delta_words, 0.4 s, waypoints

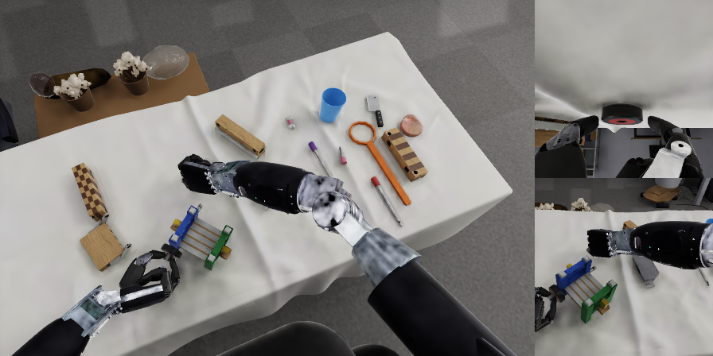R -156 751 402, -28 64 72, -93 0 -36, 54, tips 28 3 146, 17 78 143, 2 26 75, -14 30 76, -32 34 79. L -204 727 177, 37 34 87, 87 22 -45, 13, tips -15 30 138, -5 67 135, 6 33 70, 22 35 69, 39 39 69. Camera 764, 1 89 45, 100 -1 0

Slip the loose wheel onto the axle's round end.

R down 6 away 2 tipaway 0 close 1t500501500i500499500 L left 1 tipaway 0 close 13t500499500i500500500r500500500
